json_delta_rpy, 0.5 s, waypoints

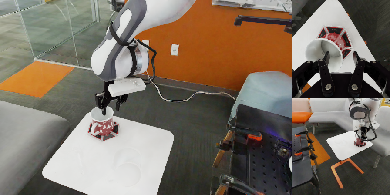R 663 -86 87, 8 14 -99, -49 -86 -16, 60. Camera 312 412 632, 29 -73 -61, -91 -40 5

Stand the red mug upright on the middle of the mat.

{"arm": {"position": {"x": -2.4, "y": -5.5, "z": 43.4}, "rotation": {"roll": -0.7, "pitch": 0.7, "yaw": 0.0}}}
